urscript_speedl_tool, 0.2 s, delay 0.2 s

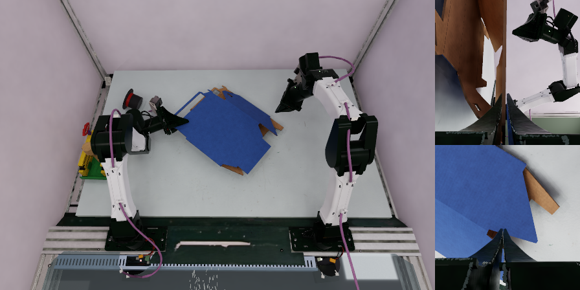R 209 820 618, -36 86 37, 84 47 -27, 0. L -148 854 592, 91 -1 42, 0 -100 -2, 2. Camera 941, -2 87 49, 100 3 0

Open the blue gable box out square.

speedl(in_tool([0.063, -0.056, 0.092, 0.07, -0.03, 0.41]), a=5) # right
rq_move(255) # right
speedl(in_tool([-0.005, -0.001, -0.003, 0.00, -0.05, 0.00]), a=5) # left
rq_move(255) # left
